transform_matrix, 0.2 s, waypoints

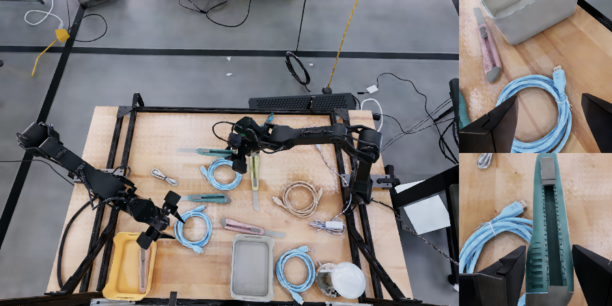R 131 17 85, 5 68 -73, 100 -8 -1, 35. L -157 170 139, -28 -65 -70, -87 49 -11, 47. Camera -295 4 1033, 41 1 -91, 2 -100 0
right matrix: 0.066 0.997 0.045 0.131 0.732 -0.079 0.677 0.017 0.678 -0.012 -0.735 0.085; gripper: 0.035
left matrix: -0.413 -0.866 -0.281 -0.157 -0.577 0.488 -0.655 0.170 0.704 -0.109 -0.701 0.139; gripper: 0.047

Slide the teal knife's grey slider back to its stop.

right matrix: 0.063 0.997 0.041 0.117 0.732 -0.074 0.678 0.014 0.679 -0.013 -0.734 0.086; gripper: 0.000
left matrix: -0.338 -0.912 -0.233 -0.147 -0.594 0.399 -0.699 0.159 0.730 -0.098 -0.676 0.137; gripper: 0.048
